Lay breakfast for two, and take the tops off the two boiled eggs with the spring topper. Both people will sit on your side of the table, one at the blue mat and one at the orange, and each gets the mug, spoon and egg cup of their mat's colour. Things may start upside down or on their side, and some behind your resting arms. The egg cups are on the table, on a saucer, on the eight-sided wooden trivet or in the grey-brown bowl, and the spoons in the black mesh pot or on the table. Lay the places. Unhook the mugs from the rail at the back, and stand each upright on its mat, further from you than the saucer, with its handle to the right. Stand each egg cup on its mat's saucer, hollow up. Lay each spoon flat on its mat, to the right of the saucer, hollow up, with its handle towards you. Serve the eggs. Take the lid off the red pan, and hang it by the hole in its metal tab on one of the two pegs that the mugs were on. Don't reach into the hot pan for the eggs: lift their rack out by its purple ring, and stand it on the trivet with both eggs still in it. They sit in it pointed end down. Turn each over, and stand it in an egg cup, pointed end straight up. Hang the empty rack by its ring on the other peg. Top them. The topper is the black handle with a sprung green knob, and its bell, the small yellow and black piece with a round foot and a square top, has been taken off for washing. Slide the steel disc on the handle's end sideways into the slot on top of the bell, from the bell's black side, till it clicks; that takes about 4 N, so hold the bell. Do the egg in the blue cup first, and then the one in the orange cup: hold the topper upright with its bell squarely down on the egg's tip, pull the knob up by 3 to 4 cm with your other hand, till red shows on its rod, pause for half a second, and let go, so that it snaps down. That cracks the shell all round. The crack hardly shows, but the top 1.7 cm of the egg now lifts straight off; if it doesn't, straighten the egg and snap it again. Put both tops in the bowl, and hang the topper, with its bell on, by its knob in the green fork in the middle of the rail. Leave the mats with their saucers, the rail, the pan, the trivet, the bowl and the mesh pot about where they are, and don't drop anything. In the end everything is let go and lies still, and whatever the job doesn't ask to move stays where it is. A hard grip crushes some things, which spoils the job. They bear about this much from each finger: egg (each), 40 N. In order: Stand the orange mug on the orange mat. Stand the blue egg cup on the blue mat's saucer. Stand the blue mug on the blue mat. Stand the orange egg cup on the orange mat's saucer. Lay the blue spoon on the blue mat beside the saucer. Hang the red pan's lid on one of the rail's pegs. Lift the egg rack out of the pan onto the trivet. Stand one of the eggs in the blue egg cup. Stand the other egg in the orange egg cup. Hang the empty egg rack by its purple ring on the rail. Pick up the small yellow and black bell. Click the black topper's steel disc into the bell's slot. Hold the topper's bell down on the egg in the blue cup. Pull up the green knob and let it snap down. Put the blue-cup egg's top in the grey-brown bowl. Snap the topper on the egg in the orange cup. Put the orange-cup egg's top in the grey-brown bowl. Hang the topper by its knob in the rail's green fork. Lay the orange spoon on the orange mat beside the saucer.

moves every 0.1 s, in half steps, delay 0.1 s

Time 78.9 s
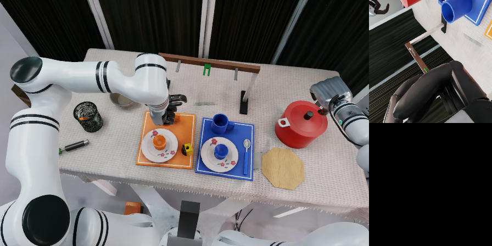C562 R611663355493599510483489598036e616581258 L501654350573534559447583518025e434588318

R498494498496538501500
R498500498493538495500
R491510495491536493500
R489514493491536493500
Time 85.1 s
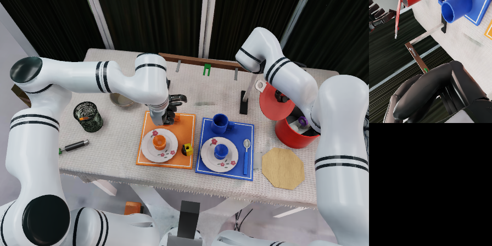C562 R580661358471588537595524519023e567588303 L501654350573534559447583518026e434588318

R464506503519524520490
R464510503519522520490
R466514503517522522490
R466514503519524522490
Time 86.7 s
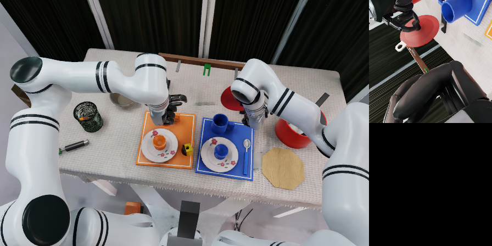C562 R550671362482530594565575489023e579603298 L501654350573534559447583518026e434588318

R474514504512512513490
R485514508507506507490
R490516514507508507490
R487518510507508507490
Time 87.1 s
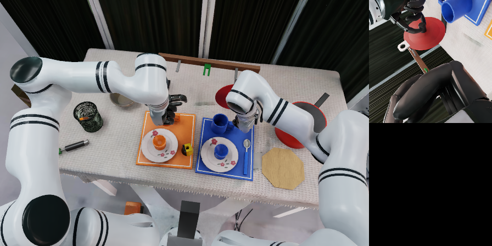C562 R545674363489520597557581490023e578608297 L501654350573534559447583518026e434588318

R491516509505506505490
R493514507505504503490
R493512507505504503490
R493512507503504504490
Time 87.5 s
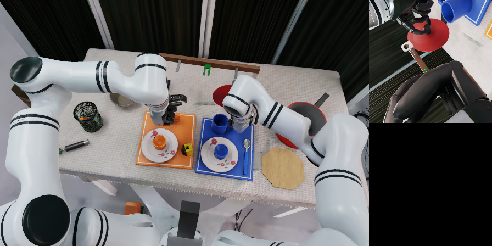C562 R543676365492516598553584490023e576611296 L501654350573534559447583518026e434588318

R495512507505506503490
R495508505
R496506501
hold
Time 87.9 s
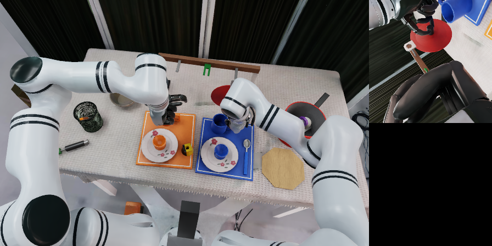C562 R542678366494514599551585491023e575613296 L501654350573534559447583518026e434588318

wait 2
R501504504500498500490
R501508504498496500490
R501506508
R502504512
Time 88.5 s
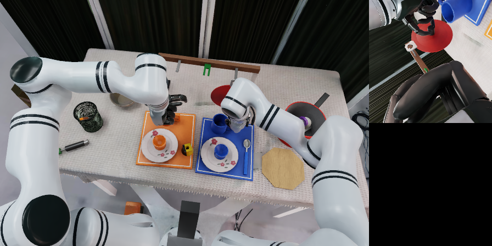C562 R542679366493515599552585491023e575613296 L501654350573534559447583518026e434588318

R500500512
R497500510
R498500512
R501502510
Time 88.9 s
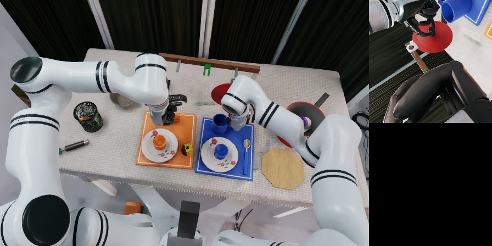C562 R543679369492515599552585491023e574612297 L501654350573534559447583518026e434588318

R501504510
R499504510
R497504508
R495502511
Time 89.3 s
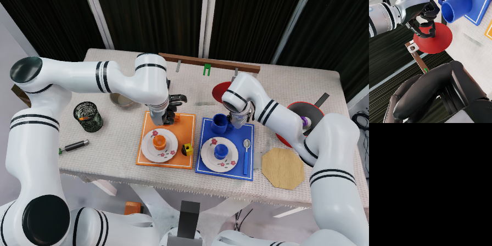C562 R544680371493515599552585491023e573612297 L501654350573534559447583518026e434588318

R498502512
R498500512
R497500510
R498500512
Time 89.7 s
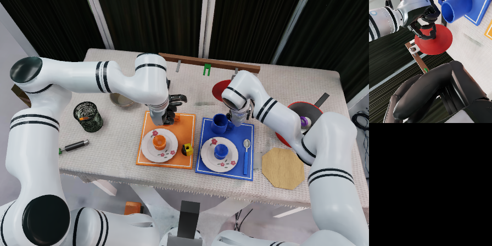C562 R544680373493515599552585491023e572612298 L501654350573534559447583518026e434588318

R499500510
R499500510
R500500512
R499500510
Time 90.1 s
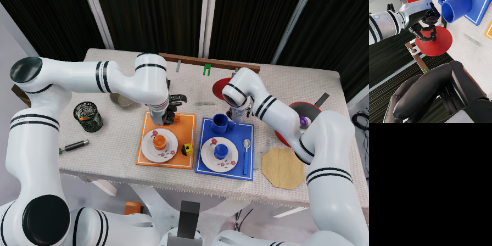C562 R544680376493515599552585491023e571611298 L501654350573534559447583518026e434588318

R497502508
R497506510
R499506508
R500504502500500500525
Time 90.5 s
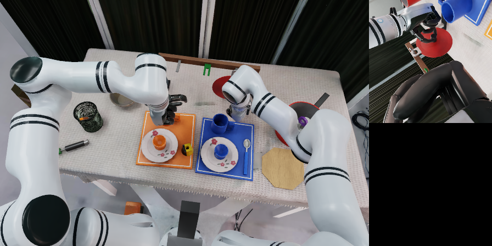C562 R544681378492515599552585491023e569611299 L501654350573534559447583518026e434588318

R500502500500500500525
R500502498498500500517
R500502498498500500505
hold
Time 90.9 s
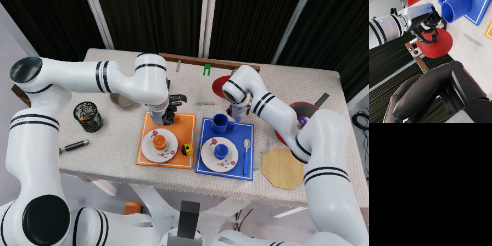C562 R545681378492515599552585491035e569611299 L501654350573534559447583518026e434588318

hold
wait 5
R510494472499496494500
R521486447496492488500
R529490458496494488500
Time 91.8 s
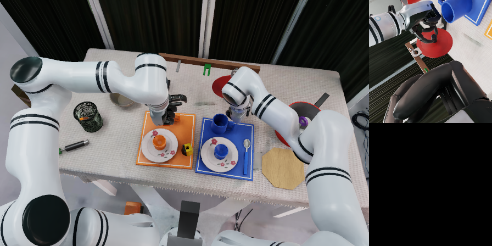C562 R544680374490516598553584491036e571611298 L501654350573534559447583518026e434588318

R537486475494488483500
R545482476491480477500
R556480478488478473492
R556484482486478472492
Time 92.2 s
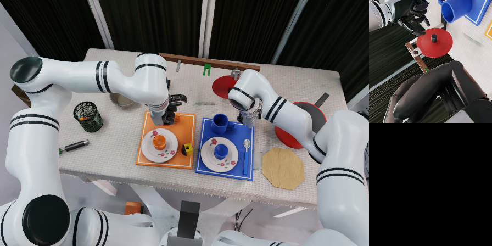C562 R551677368481524595565576494036e577608297 L501654350573534559447583518026e434588318

R556486484488478471500
R556490482488478473500
R560494482488478473500
R564494481488478471500
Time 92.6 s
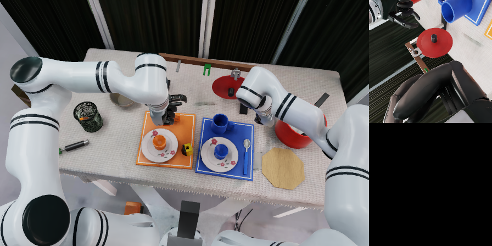C562 R562675364471537588579561500034e582603297 L501654350573534559447583518026e434588318

R566496481488478471500
R566496483488478473500
R566496483488478473500
R564496483488478473500
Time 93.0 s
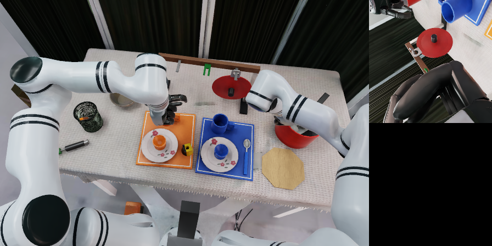C562 R574674360466551578589545509034e586599295 L501654350573534559447583518026e434588318

R564496483488478473500
R564496483488478473500
R564498483488476471500e526494484
R564498481488476471500e526496482
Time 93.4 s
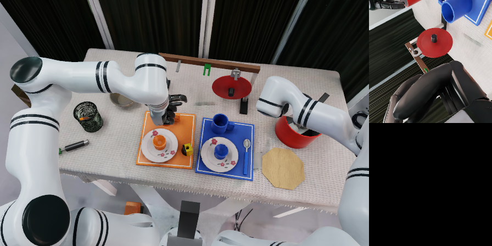C562 R586674356464565567593529521034e591596293 L501654350573534559447583518026e434588318

R564500481488478473500
R564502483490476473500
R558508484491478475500
R550510485491482479500
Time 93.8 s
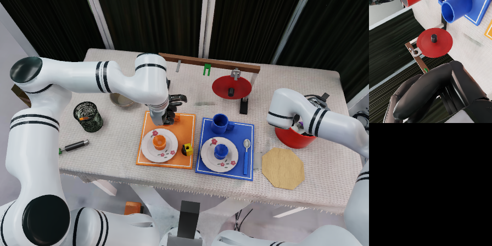C562 R598675352467577555592514535034e595595290 L501654350573534559447583518026e434588318

R539508489494484483500
R523504493497490490500
R520504495497492492500
R522504495497492490500
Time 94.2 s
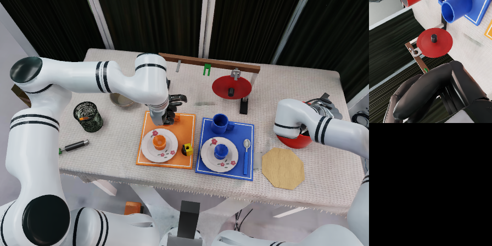C562 R605676350471582548590507543034e598595288 L501654350573534559447583518026e434588318

R521504493497494490500
R517504494497494492500
R516504496499494494500
R518504496499494494500
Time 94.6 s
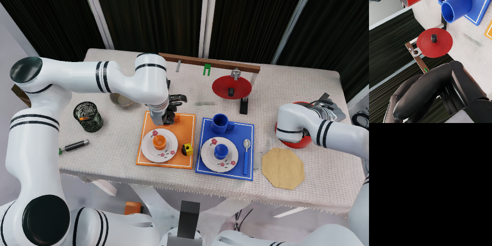C562 R608677349473585546588503547034e598595287 L501654350573534559447583518026e434588318

R516504496497494492500
R513502494497494494500
R510502497
R506500499
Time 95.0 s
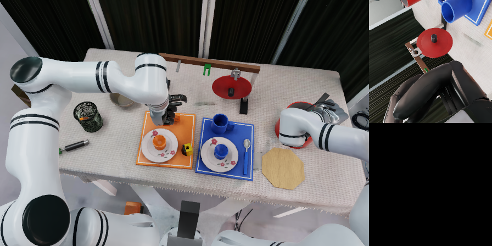C562 R610678349474586543586500550034e599595287 L501654350573534559447583518026e434588318

hold
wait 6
R497518508
R492536517
R484540516
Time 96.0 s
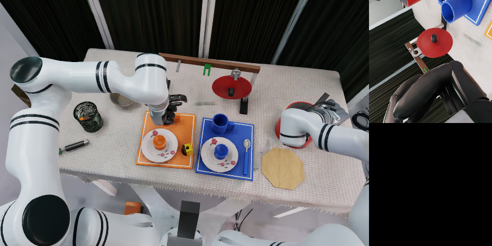C562 R611680350475586544586499550034e599596287 L501654350573534559447583518026e434588318

R486530514
R491516507500498498469
R494506501500498498469
R498500500500500500495
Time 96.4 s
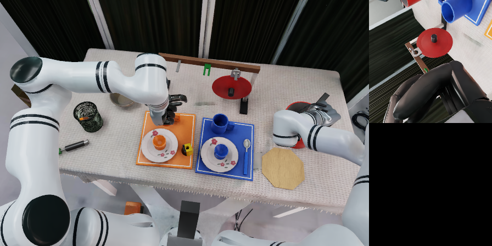C562 R609685352475587543586499551007e596600289 L501654350573534559447583518026e434588318

hold
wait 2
R498482500
R498462500
R500448502
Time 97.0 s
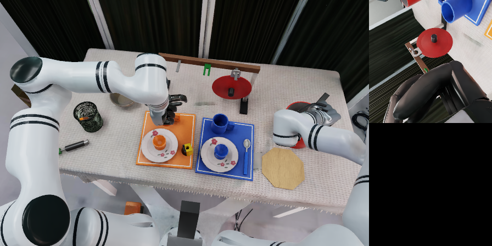C562 R609683352475587543586500551007e596599289 L501654350573534559447583518026e434588318

R500448502
R500446502
R500442502
R500438502
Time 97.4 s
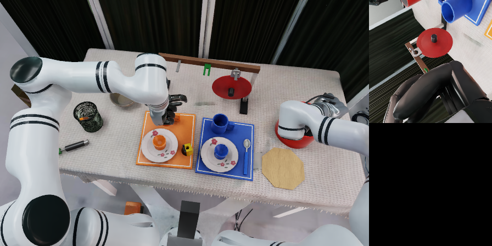C562 R609672352475587543586500551007e598591288 L501654350573534559447583518026e434588318

R500436502
R500432502
R500430502
R500458502
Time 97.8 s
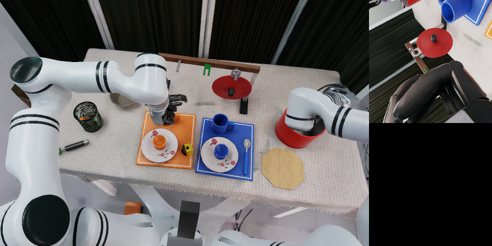C562 R609659352475587543586500551007e599583286 L501654350573534559447583518026e434588318

R500486502
hold
hold
hold
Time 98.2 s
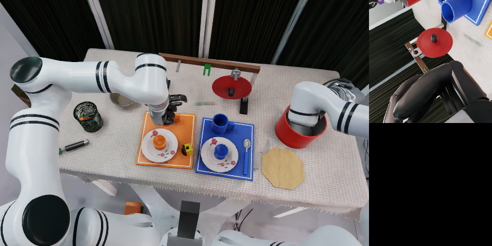C562 R609656352475587543586499551007e599579286 L501654350573534559447583518026e434588318

R485474466500510500497
R472448431500520498497
R468456426500522498497
R470480431500518498497
R469492434498516498497
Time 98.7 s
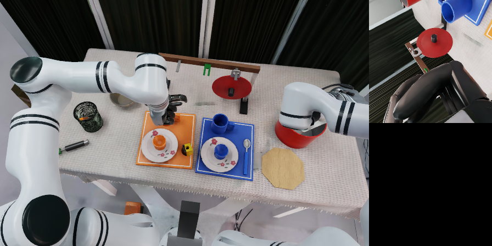C562 R604649340481587546592499540007e597576287 L501654350573534559447583518026e434588318

R480496460498510498497
R481514464
R475530453e474502520
R472540441498502498497e467506525
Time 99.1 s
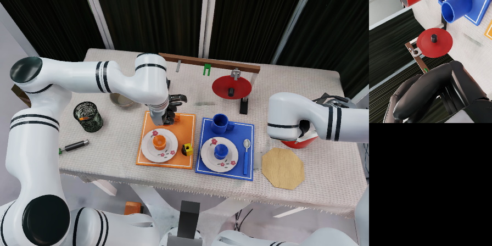C562 R599650331484586548594499534007e594578290 L501654350573534559447583518026e434588318

R487522463
R490534471495496497497
R488548469500494498497
R482564458498492498497e469534522
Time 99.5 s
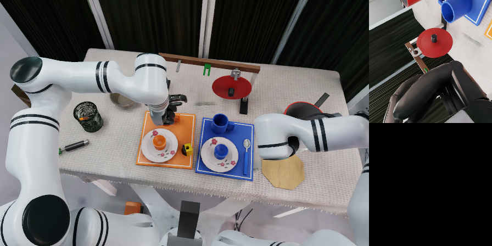C562 R595657323484586548594498535007e590581293 L501654350573534559447583518026e434588318

R491536475e468502518
R493540479496494499497
R493556481500494500497
R491564477498494500497e470542516
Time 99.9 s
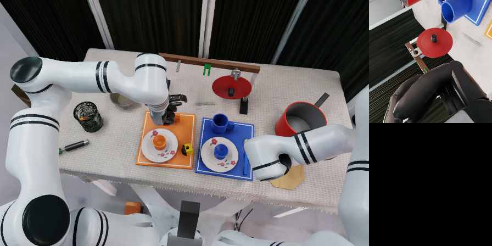C562 R592667318483586547592498538007e585587297 L501654350573534559447583518026e434588318

R494552487e464524515
R499542494
R501536494
R499528496500498498497
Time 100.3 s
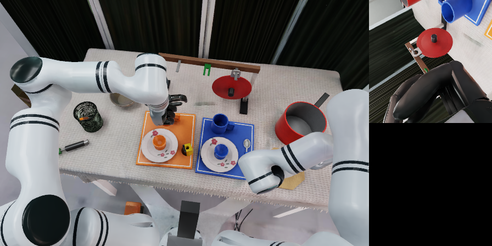C562 R591677315482587546592498540007e580593299 L501654350573534559447583518026e434588318

R499520496e475502509
R502516498e475494509
R502514500
R502516498
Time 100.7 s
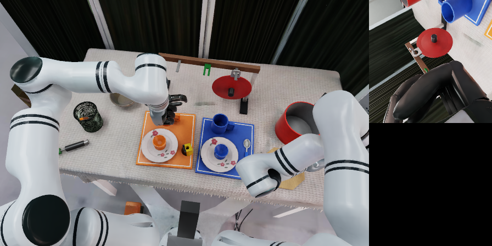C562 R591681315482587546591498541007e576595300 L501654350573534559447583518026e434588318

R502514500
R502516500
R502512498e484500504
R502506498500500500528e487494506
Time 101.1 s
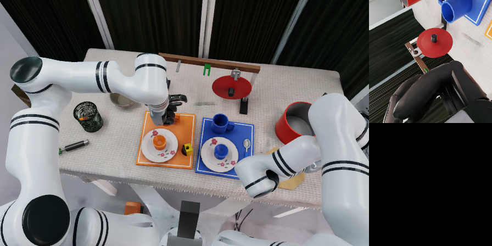C562 R591684315482587546591498540007e575597300 L501654350573534559447583518026e434588318

R502500500498500498528
R502500498500500500517
R502500500500500500505
hold
